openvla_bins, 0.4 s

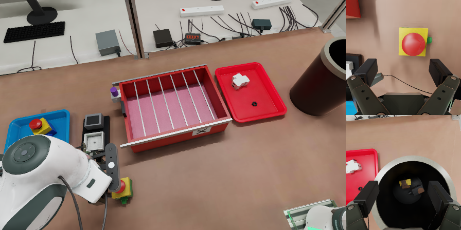R 659 -283 644, -5 -2 100, 99 -10 5, 82. L -220 221 628, 6 44 90, 22 87 -44, 83. Camera 790, -1 -48 -88

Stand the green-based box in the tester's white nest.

128 128 128 128 128 128 255 134 134 131 128 125 132 255
